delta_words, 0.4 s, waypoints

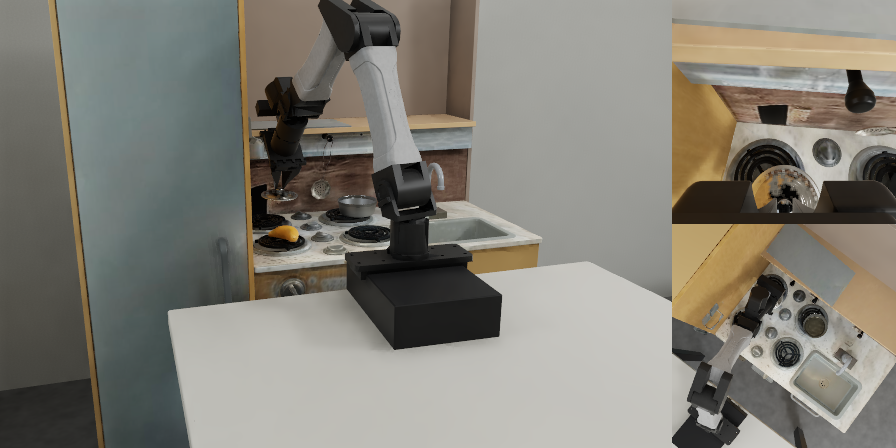R -126 322 1459, -28 67 69, 93 1 36, 13. Camera 426, 0 27 96, 100 0 0

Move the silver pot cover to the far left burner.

R left 33 down 44 away 17 tipnear 2 tipright 1 close 13
